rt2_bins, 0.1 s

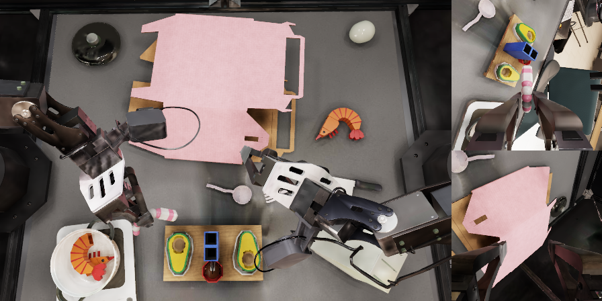R 7 -53 199, 52 55 -65, 9 73 68, 48. L -81 121 195, -52 -43 -74, -64 -38 67, 13. Camera -107 -8 698, 24 1 -97, -1 -100 -1

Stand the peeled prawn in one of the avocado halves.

0 133 120 124 127 136 116 17 125 127 126 139 129 136 255
